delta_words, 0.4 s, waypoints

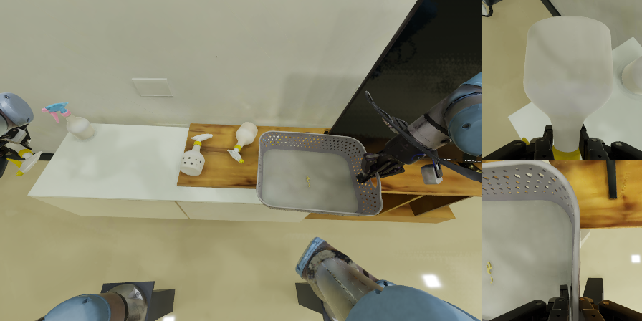R 377 505 257, -31 94 -14, 95 30 -9, 4. L -758 572 387, -16 98 12, 60 0 80, 31. Camera 1177, 2 85 53, 100 -2 0

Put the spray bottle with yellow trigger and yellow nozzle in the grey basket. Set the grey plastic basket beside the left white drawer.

R left 208 down 10 away 4 tipaway 1 close 4 L right 0 tipaway 0 close 21
